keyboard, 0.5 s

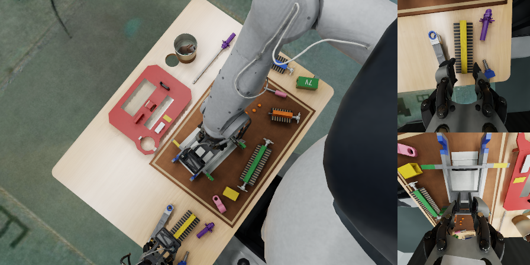R 32 1009 150, -12 98 -13, -71 1 70, 35. L -88 1054 -157, 39 82 43, 74 0 -67, 36. Camera 1109, 0 98 17, 100 0 0

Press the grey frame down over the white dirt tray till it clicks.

R> a1 f13 x35
